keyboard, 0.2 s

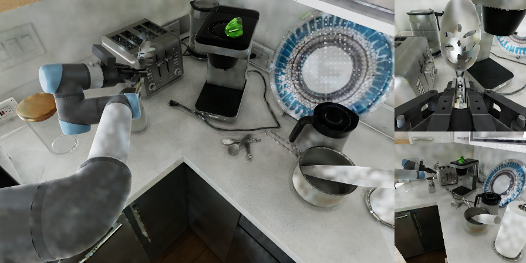R -192 533 708, 68 40 61, 67 0 -74, 10. Camera 760, 0 77 64, 100 0 0

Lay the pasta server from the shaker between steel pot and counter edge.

> d1 r2 x10
